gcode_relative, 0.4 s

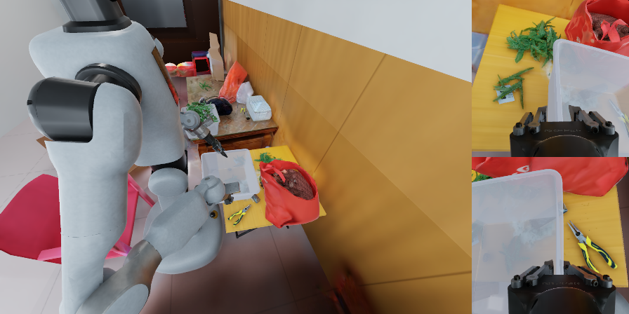R 253 -88 117, 32 31 -89, -6 -94 -35, 11. L 265 177 168, 57 -23 -79, -3 -96 27, 37. Camera 180 -494 880, 14 66 -74, 98 -21 0

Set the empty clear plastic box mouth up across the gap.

T1 G91 G1 X0.0 Y0.0 Z0.0 A0.0 B0.0 C0.0 S0.0
T2 G91 G1 X11.1 Y-3.0 Z-14.5 A0.2 B0.0 C0.0 S0.0
